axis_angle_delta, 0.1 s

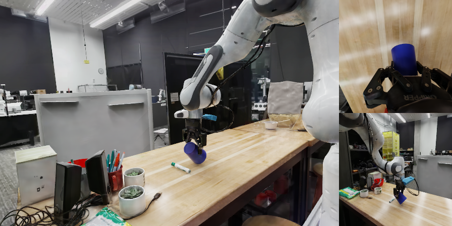R 538 -80 71, 2 -3 -100, -100 7 -3, 71. Camera -26 547 358, 76 -64 -12, -65 -76 -4

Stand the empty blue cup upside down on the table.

position: 0.3 1.2 0.3; rotation: 1.00 -0.08 0.02 22.6; gripper: 3.2
